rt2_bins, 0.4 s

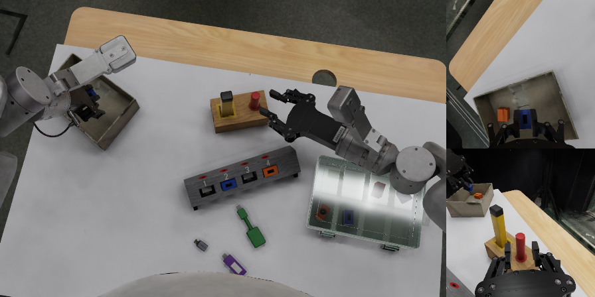R 440 -18 102, 36 91 -20, 93 -36 1, 30. L 404 308 97, 41 -6 -91, -67 -70 -26, 15. Camera 134 17 944, 24 4 -97, 18 -98 0

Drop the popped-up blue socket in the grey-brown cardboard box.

0 98 95 128 112 136 93 146 128 129 108 128 128 128 255
